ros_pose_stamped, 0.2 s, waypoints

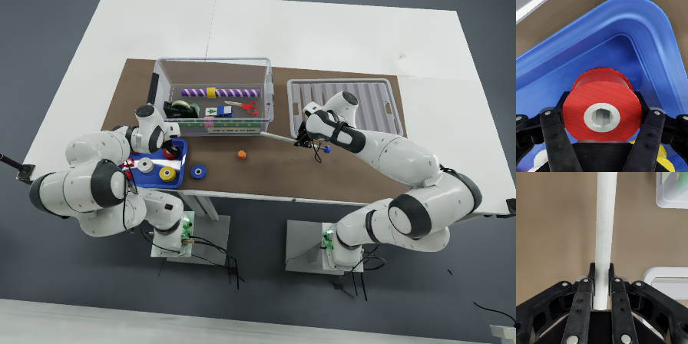R 364 -151 134, -3 40 -92, 99 12 1, 17. L 320 454 14, -1 1 -100, -44 -90 0, 70. Camera -240 -4 1171, 39 2 -92, 7 -100 1
right_pose: {position: {x: 0.3638, y: -0.1506, z: 0.1341}, orientation: {x: -0.649, y: -0.733, z: -0.140, w: 0.147}}
right_gripper: {position: 0.0166}
left_pose: {position: {x: 0.3197, y: 0.4536, z: 0.0144}, orientation: {x: -0.975, y: 0.223, z: 0.007, w: 0.002}}
left_gripper: {position: 0.0696}

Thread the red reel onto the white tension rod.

right_pose: {position: {x: 0.3639, y: -0.1508, z: 0.1341}, orientation: {x: -0.649, y: -0.733, z: -0.140, w: 0.147}}
right_gripper: {position: 0.0004}
left_pose: {position: {x: 0.3177, y: 0.4527, z: 0.0164}, orientation: {x: -0.975, y: 0.223, z: 0.002, w: -0.001}}
left_gripper: {position: 0.0300}
